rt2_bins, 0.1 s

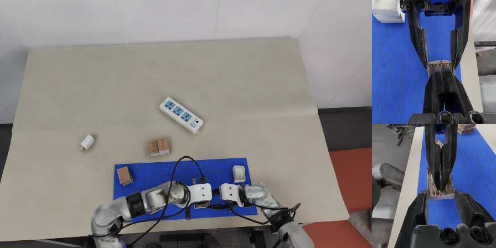R 252 -66 51, -6 88 -47, 100 6 -1, 32. L 250 -50 61, 2 -64 -76, -100 -3 1, 1. Camera 60 19 1020, 44 -1 -90, 0 -100 1

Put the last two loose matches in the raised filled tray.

0 128 128 128 128 128 128 158 128 130 128 128 128 128 255
